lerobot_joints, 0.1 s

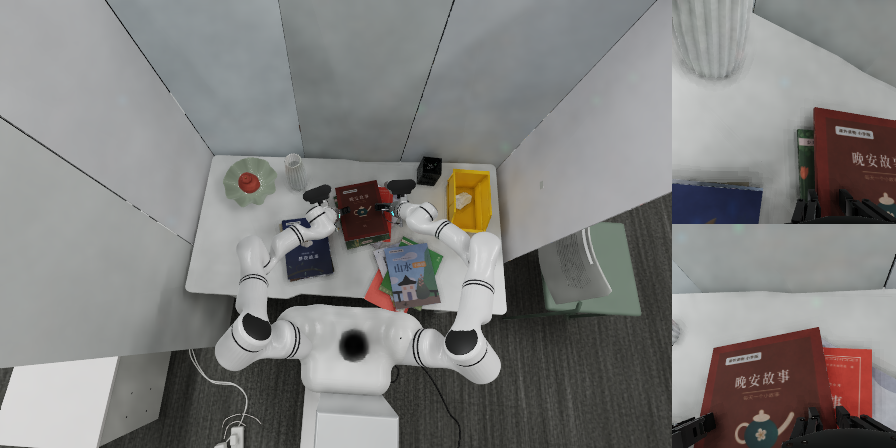R joints 60 93 -151 -55 -106 -32 217, 495 -103 73, 41 27 -87, 20 -96 -21, 20. L joints -54 -110 126 60 142 55 -254, 464 49 61, 41 -20 -89, 28 -90 33, 21. Camera 16 49 1310, 30 1 -95, 6 -100 0
{"right_j1.pos": 60.3, "right_j2.pos": 92.6, "right_j3.pos": -151.2, "right_j4.pos": -55.0, "right_j5.pos": -106.1, "right_j6.pos": -32.1, "right_j7.pos": 217.0, "right_grip.pos": 33, "left_j1.pos": -53.9, "left_j2.pos": -110.0, "left_j3.pos": 126.0, "left_j4.pos": 59.9, "left_j5.pos": 141.8, "left_j6.pos": 55.1, "left_j7.pos": -253.9, "left_grip.pos": 34}

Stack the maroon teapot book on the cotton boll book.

{"right_j1.pos": 61.2, "right_j2.pos": 91.5, "right_j3.pos": -151.6, "right_j4.pos": -63.7, "right_j5.pos": -113.7, "right_j6.pos": -32.6, "right_j7.pos": 228.1, "right_grip.pos": 30, "left_j1.pos": -50.1, "left_j2.pos": -106.5, "left_j3.pos": 126.2, "left_j4.pos": 70.8, "left_j5.pos": 143.0, "left_j6.pos": 58.1, "left_j7.pos": -255.9, "left_grip.pos": 31}
